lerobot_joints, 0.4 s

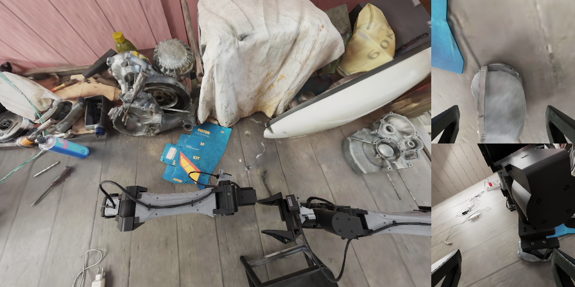R joints 90 31 12 15 0 24, 0 -149 208, 0 100 -7, 91 -3 -40, 86. L joints -84 135 123 -83 1 -72, 44 0 64, -3 10 -100, -21 -97 -9, 83. Camera 59 -1 713, 34 3 -94, 3 -100 -2
{"right_j1.pos": 90.4, "right_j2.pos": 30.6, "right_j3.pos": 11.7, "right_j4.pos": 14.7, "right_j5.pos": 0.4, "right_j6.pos": 24.1, "right_grip.pos": 87, "left_j1.pos": -84.2, "left_j2.pos": 135.3, "left_j3.pos": 123.0, "left_j4.pos": -83.2, "left_j5.pos": 0.9, "left_j6.pos": -71.9, "left_grip.pos": 84}

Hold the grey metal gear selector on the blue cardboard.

{"right_j1.pos": 90.1, "right_j2.pos": 29.8, "right_j3.pos": 11.6, "right_j4.pos": 16.2, "right_j5.pos": 0.1, "right_j6.pos": 25.3, "right_grip.pos": 88, "left_j1.pos": -83.9, "left_j2.pos": 135.3, "left_j3.pos": 118.6, "left_j4.pos": -79.2, "left_j5.pos": 2.2, "left_j6.pos": -74.1, "left_grip.pos": 83}
